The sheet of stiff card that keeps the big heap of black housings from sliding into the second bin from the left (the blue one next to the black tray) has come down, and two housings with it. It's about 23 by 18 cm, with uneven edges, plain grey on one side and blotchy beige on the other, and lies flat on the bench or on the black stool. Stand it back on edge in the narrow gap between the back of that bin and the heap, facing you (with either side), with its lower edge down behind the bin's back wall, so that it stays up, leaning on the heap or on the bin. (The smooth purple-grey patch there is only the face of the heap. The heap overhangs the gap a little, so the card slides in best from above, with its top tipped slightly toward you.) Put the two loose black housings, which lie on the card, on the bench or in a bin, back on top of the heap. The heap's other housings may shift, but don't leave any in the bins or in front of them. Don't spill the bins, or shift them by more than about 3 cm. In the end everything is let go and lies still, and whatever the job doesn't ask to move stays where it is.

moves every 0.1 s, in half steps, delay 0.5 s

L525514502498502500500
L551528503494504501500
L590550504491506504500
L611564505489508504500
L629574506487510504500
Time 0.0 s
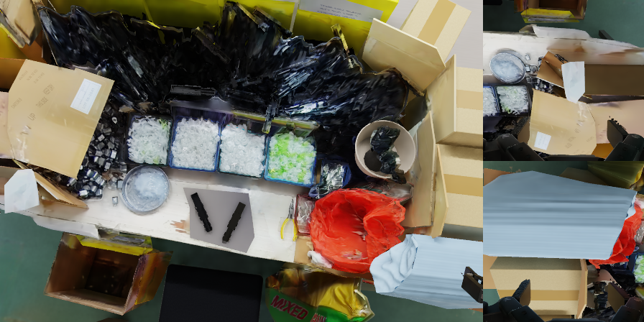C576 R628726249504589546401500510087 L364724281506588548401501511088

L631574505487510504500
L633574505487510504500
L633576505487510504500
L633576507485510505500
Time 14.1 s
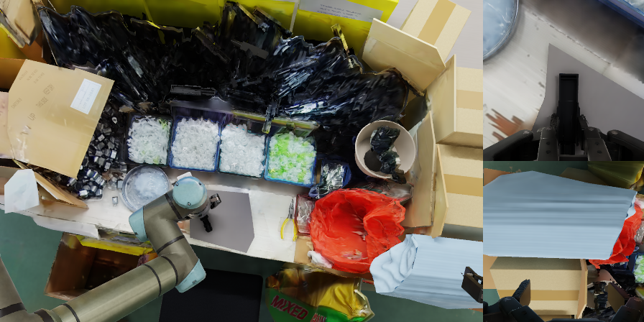C576 R628726249504589546401500510087 L472824291500600500590500543024

L498504500
L498504500
L498504500
L500472502
L501442504502498500490
L512408524506490497490
L521400541509482494490
L539396572514472489490
L547398593518464487490
L556400608522458484490
L555404606520458486490
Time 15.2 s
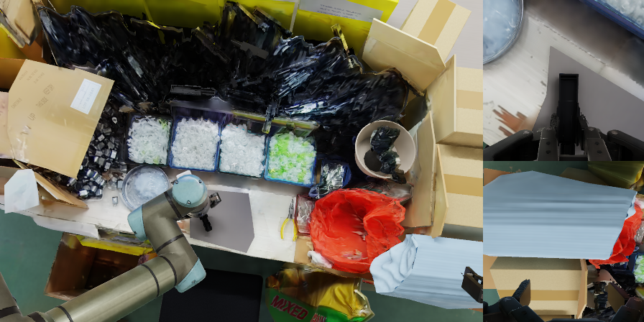C576 R628726249504589546401500510087 L472816292500600501590499544024

L555404606520458486490
L553404606520458486490
L554406608522456484490
L554408608522458484490
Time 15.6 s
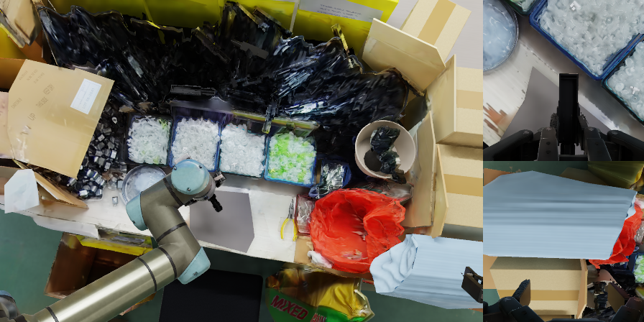C576 R628726249504589546401500510087 L481796307507599512578487561024

L552414613520458484490
L551418617520460486490
L547434628518462487490
L544446634516464489490
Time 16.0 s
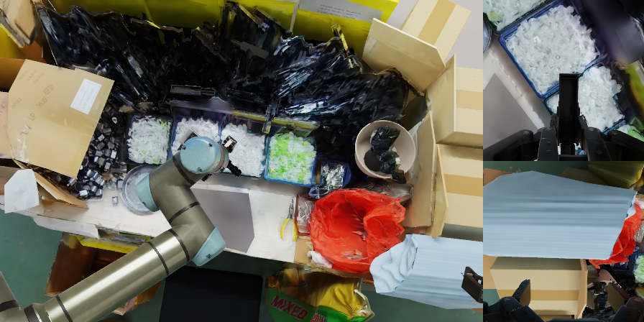C576 R628726249504589546401500510087 L492778327511595528557471577024

L536470644514468489490
L532482647513472492490
L523504630511480494490
L519516608507484495490
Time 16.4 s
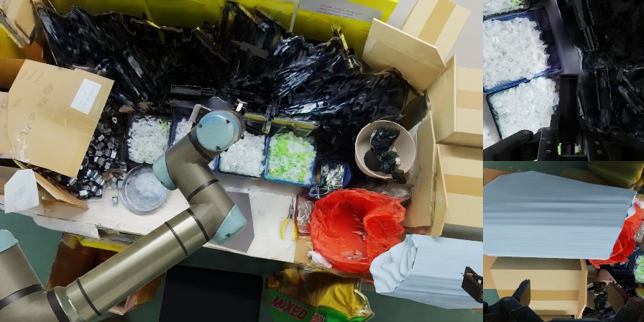C576 R628726249504589546401500510087 L502762348510590543532456584024

L510532569504490497490
L506538546
L499538518
L497532509
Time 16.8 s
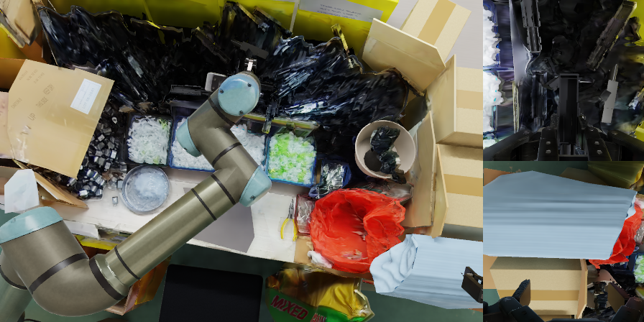C576 R628726249504589546401500510087 L509758374507585552514447584024

L496518501
hold
L498494502
L498496502
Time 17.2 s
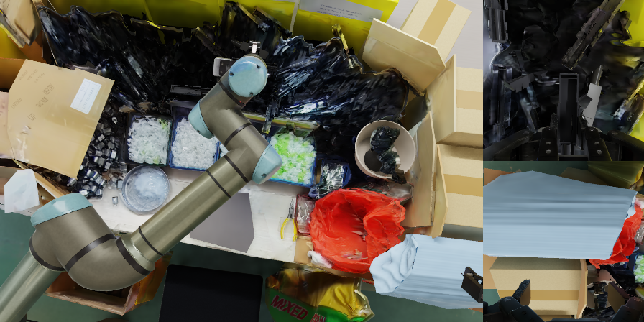C576 R628726249504589546401500510087 L511763384506584554510446583024

L498496502
hold
hold
hold
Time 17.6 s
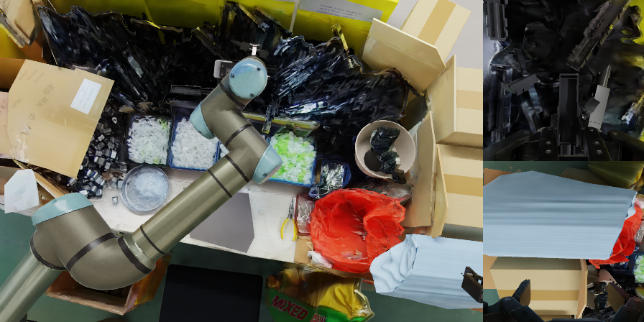C576 R628726249504589546401500510087 L510766384506584554510446583024

L500502500500500500515
L500502500500500500515
L500502500500500500515
L500500500500500500509
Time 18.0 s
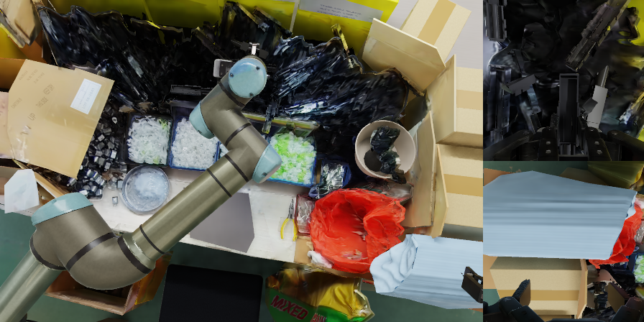C576 R628726249504589546401500510087 L510766384506584554510446583024

hold
hold
hold
hold
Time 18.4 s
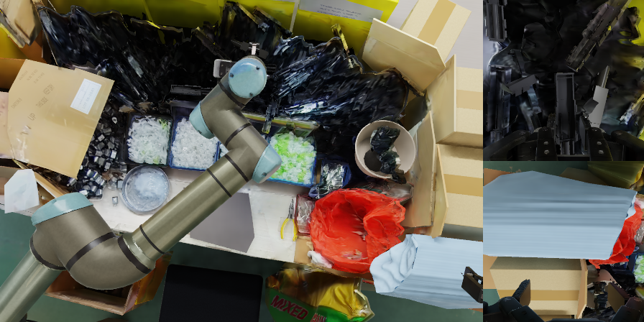C576 R628726249504589546401500510087 L510766384506584554510446583039

L499474482
L496448464
L491440426498484490500
L489452404497470482500
L485484383495448472508
L484506377492440469508
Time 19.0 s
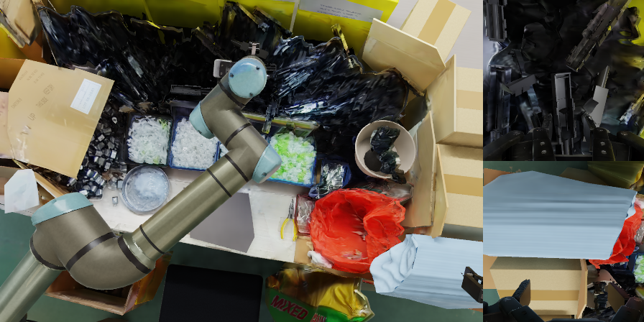C576 R628726249504589546401500510087 L510765383506584554510446584039

L480536374492432465513
L478542376491432463505
L477566382492432465509
L476578386492434465505
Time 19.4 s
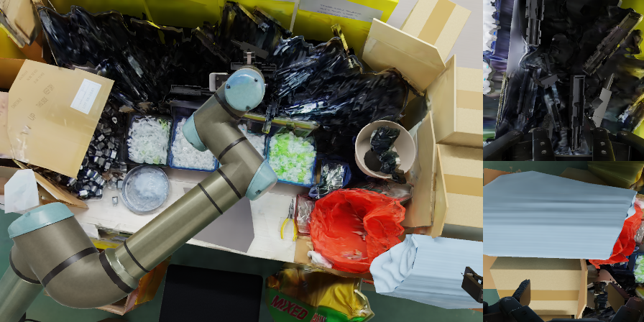C576 R628726249504589546401500510087 L507757368505585553491448585039

L475600395492440467508
L475606403492442469500
L474614409491444471508
L472616413491446471500
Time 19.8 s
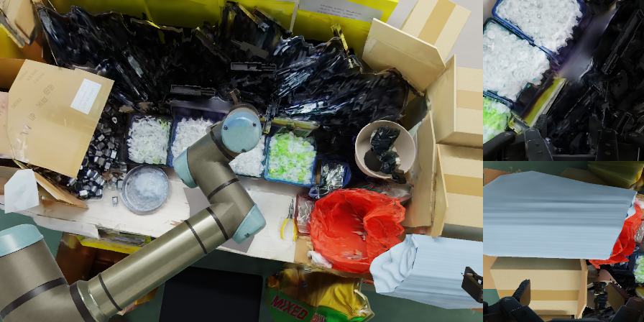C576 R628726249504589546401500510087 L503765345501587549444460573052

L473614415493448471508
L475612415493448473500
L479592429494456477506
L484576442495464481500
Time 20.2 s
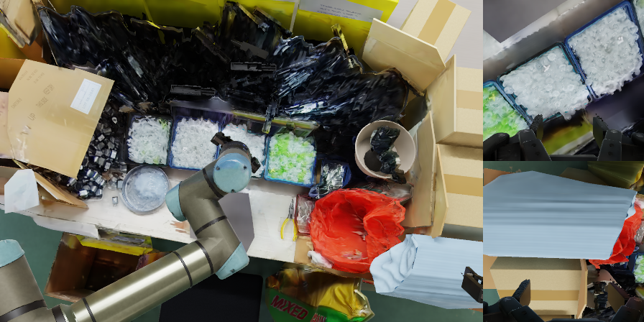C576 R628726249504589546401500510087 L498785327501589545414477546061

L492540469498482490500
L500516486499492496500
hold
hold
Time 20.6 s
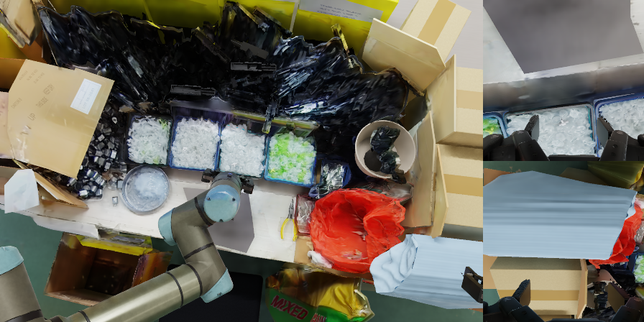C576 R628726249504589546401500510087 L493806312502591541401495516069

hold
L502528512
L504554524
L504572532
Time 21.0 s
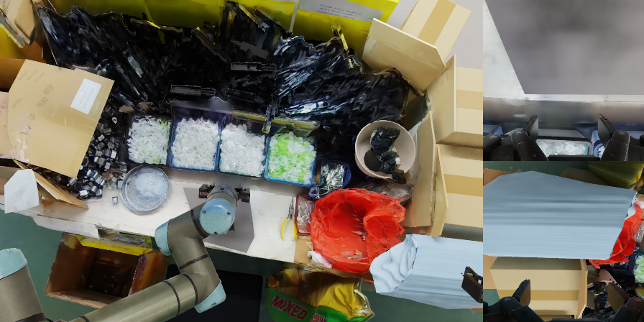C576 R628726249504589546401500510087 L492811308503591540400500508071

L504568532
L502550524
L501534516
L502520510
L501516508
L499508496
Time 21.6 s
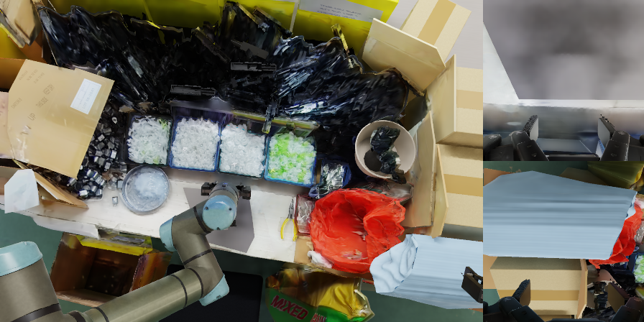C576 R628726249504589546401500510087 L493822313503591540400500508071

L497500482
L497498470
L500496467500502500500
L500496465500504500500
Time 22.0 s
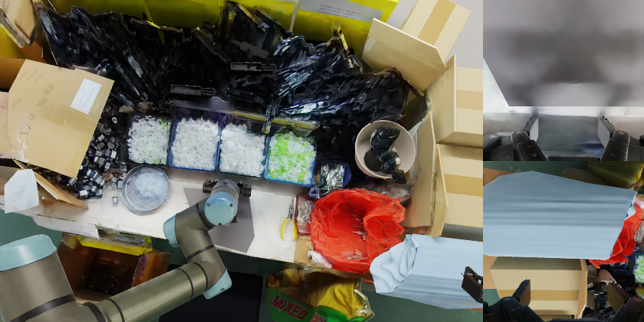C576 R628726249504589546401500510087 L493827315503591540400500508071

L501496461500506500500
L501498457
L503498457502506500500
L501496459
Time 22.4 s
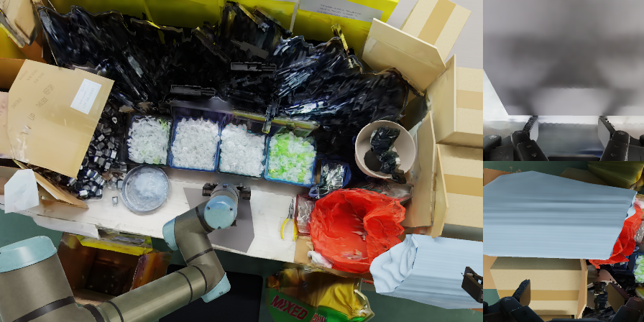C576 R628726249504589546401500510087 L492827311503592540400500508071

L501496459500506500500
L499496460500506498500
L499498458500508498500
L499498472
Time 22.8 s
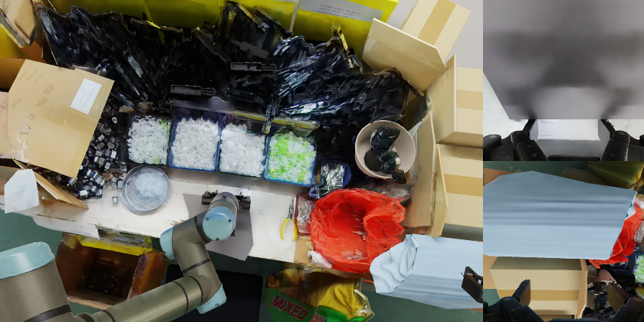C576 R628726249504589546401500510087 L493827304504591540401500511071

L502498487
hold
hold
hold
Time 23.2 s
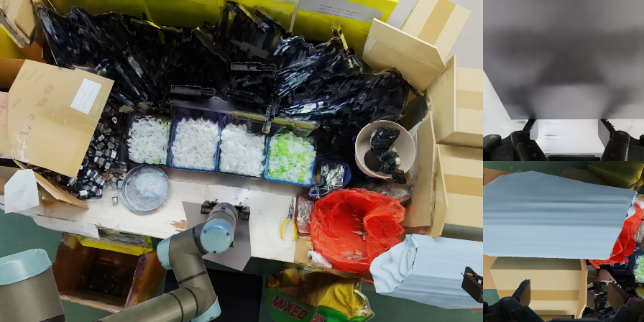C576 R628726249504589546401500510087 L492827296506591540401500515071

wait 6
L500468500503502504500
L500438500505506507500
L493424471516522524500
L486436442527536538500
L479444406538552554500
L477444394543560559500
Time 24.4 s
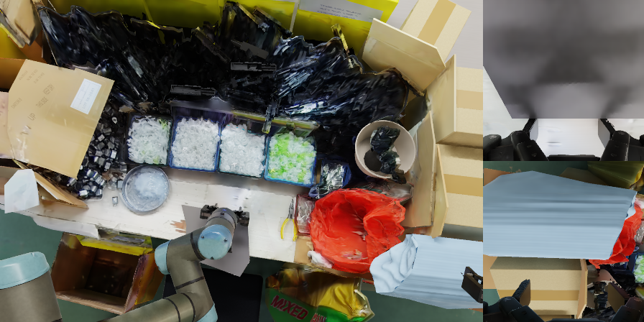C576 R628726249504589546401500510087 L492826295506591540401500517071

L477450380546566565494
L477456380546566567494
L479474380546566567492
L479488380546566567500
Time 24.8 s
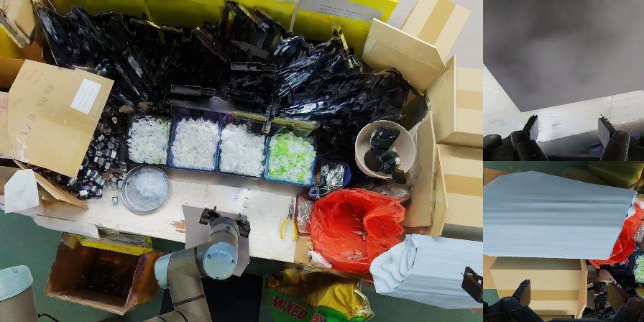C576 R628726249504589546401500510087 L491813286497585553409476534071

L480512390543560559500
L482526400540554554500
L486538423530540541500
L489538437524532534500
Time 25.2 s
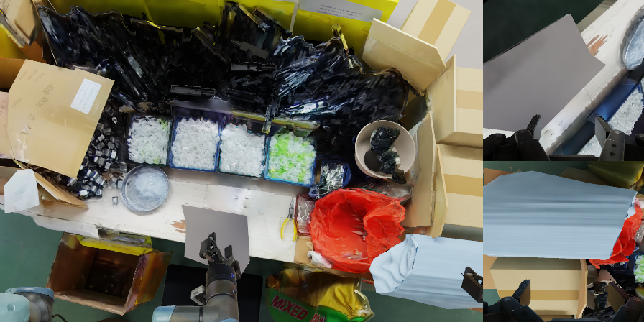C576 R628726249504589546401500510087 L487804263494562578448431551065

L492524469513516518500
L496512489505508507500
L498502502
L498502502
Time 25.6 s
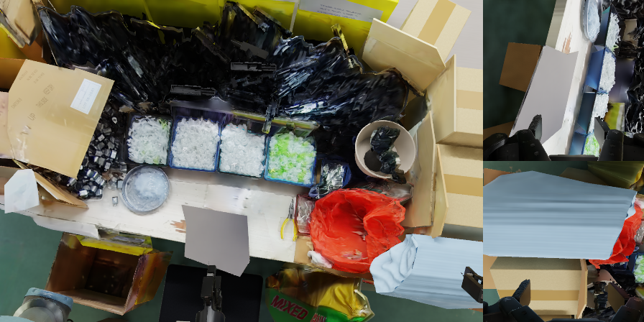C576 R628726249504589546401500510087 L484808244506540591494409541063

L496502503
hold
hold
hold
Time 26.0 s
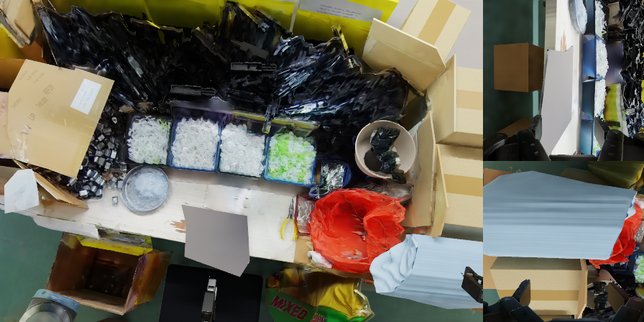C576 R628726249504589546401500510087 L483811240510536593503407536063

hold
L500528512500504502500
L502554524500508502500
L505566542502508502500
L507560552502508500500
L508542555
L507530554
